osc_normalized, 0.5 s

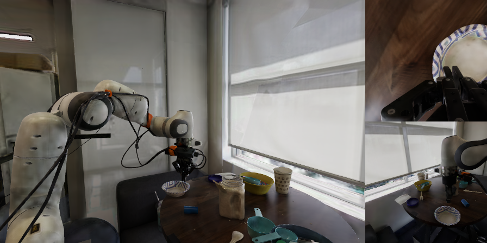R 549 221 92, -1 2 -100, -65 76 2, 8. Camera 154 -572 460, 44 89 -8, 90 -44 -1

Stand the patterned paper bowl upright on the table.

[-0.046, 0.091, -0.054, -0.005, -0.006, -0.006, 0.81]
